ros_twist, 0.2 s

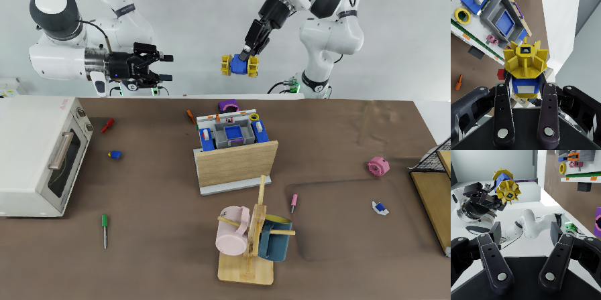R 368 -170 359, -15 97 -17, -2 -17 -98, 68. L 367 41 394, 53 -54 -65, 60 -30 74, 40. Camera 1031 -35 884, -58 3 -81, 1 100 2

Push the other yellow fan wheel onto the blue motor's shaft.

right_twist: {linear: {x: 0.031, y: -0.185, z: -0.018}, angular: {x: -1.19, y: -0.20, z: 0.01}}
right_gripper: {position: 0.068}
left_twist: {linear: {x: 0.105, y: -0.014, z: -0.071}, angular: {x: -0.12, y: 1.01, z: 0.56}}
left_gripper: {position: 0.000}
